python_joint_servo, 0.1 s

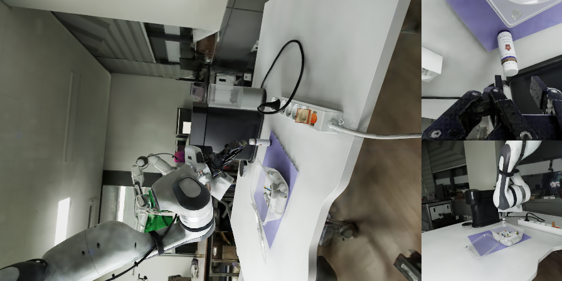R joints 15 45 -20 -111 10 190 24, 741 -101 116, 57 -24 -79, 49 87 10, 39. Camera 26 -475 310, 89 45 -10, -6 -11 -99
arm.servo_j([0.254, 0.790, -0.353, -1.937, 0.183, 3.312, 0.424])
arm.gripper.move(0.039)

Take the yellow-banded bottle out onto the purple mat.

arm.servo_j([0.178, 0.618, -0.274, -1.947, 0.300, 2.955, 0.563])
arm.gripper.move(0.034)
